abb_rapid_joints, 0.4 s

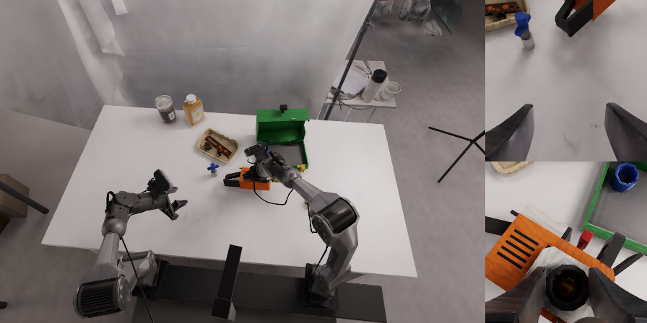R joints 51 106 -73 -10 41 16, 366 -75 126, 39 13 -91, 43 -90 5, 35. L joints 13 57 -30 -52 56 89, 221 210 171, 46 -53 -71, -75 -66 0, 55. Camera -150 -30 1059, 51 2 -86, 6 -100 1
T_ROB_R: MoveAbsJ [51.4,105.6,-72.7,-10.4,40.6,16.3], vmax, fine, tool0;
T_ROB_R: g_MoveTo 34.5;
T_ROB_L: MoveAbsJ [13.1,57.1,-29.6,-52.3,55.6,88.5], vmax, fine, tool0;
T_ROB_L: g_MoveTo 54.7;

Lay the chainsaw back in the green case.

T_ROB_R: MoveAbsJ [40.9,107.6,-79.5,-0.1,42.0,-4.4], vmax, fine, tool0;
T_ROB_R: g_MoveTo 0.0;
T_ROB_L: g_MoveTo 54.8;
